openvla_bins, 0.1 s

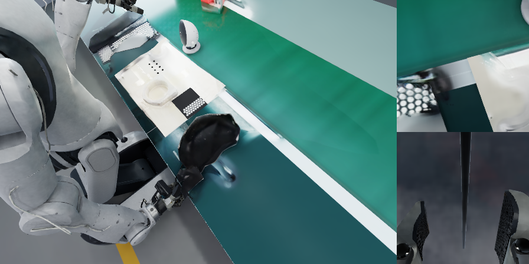R -64 242 769, 73 -50 46, 68 61 -42, 53. L -270 -599 817, 84 -8 53, 37 81 -46, 121. Camera 625, -16 -42 -89

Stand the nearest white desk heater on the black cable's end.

129 127 129 129 130 129 111 128 128 128 128 128 128 255
